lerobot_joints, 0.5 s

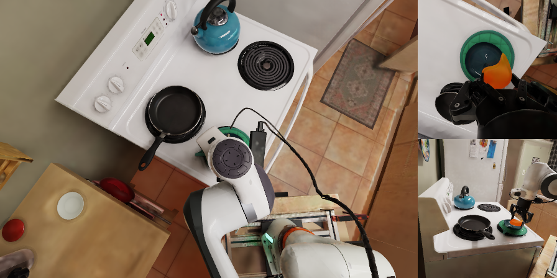R joints -7 -38 51 -155 30 131 -62, 306 243 75, 12 -3 -99, -98 18 -12, 75. Camera 225 300 749, 22 -2 -97, -6 -100 1
{"j1.pos": -7.4, "j2.pos": -38.3, "j3.pos": 50.8, "j4.pos": -155.2, "j5.pos": 29.7, "j6.pos": 131.1, "j7.pos": -61.8, "grip.pos": 84}

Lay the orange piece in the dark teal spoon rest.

{"j1.pos": -11.8, "j2.pos": -34.3, "j3.pos": 50.8, "j4.pos": -154.7, "j5.pos": 27.9, "j6.pos": 135.6, "j7.pos": -63.9, "grip.pos": 72}
